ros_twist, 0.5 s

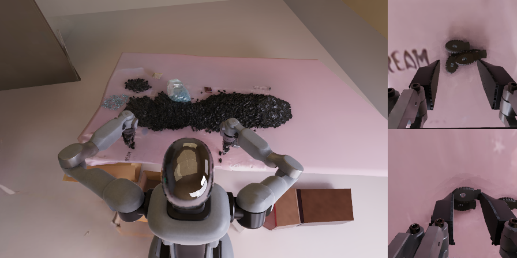R 473 -187 28, 0 5 -100, -100 -1 0, 29. L 496 431 47, 4 17 -98, 97 -25 0, 42. Camera -196 -27 1273, 56 3 -83, 5 -100 0

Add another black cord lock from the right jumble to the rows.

right_twist: {linear: {x: 0.002, y: -0.001, z: -0.025}, angular: {x: 0.04, y: 0.03, z: -0.08}}
right_gripper: {position: 0.023}
left_twist: {linear: {x: 0.007, y: 0.029, z: -0.058}, angular: {x: 0.00, y: 0.00, z: 0.04}}
left_gripper: {position: 0.043}
